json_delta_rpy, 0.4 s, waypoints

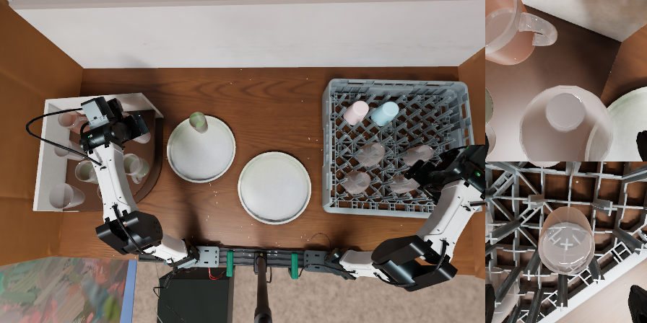R 271 -491 171, 12 -11 -99, -69 -72 -1, 81. L 420 443 214, 41 18 -90, 43 -90 2, 90. Camera 146 7 1042, 20 7 -98, 3 -100 -6

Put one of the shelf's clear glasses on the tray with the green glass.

{"right": {"position": {"x": -0.1, "y": 0.1, "z": 0.0}}, "left": {"position": {"x": 4.0, "y": 1.4, "z": -38.9}, "rotation": {"roll": -1.4, "pitch": 1.9, "yaw": -0.1}, "grip": 0.91}}
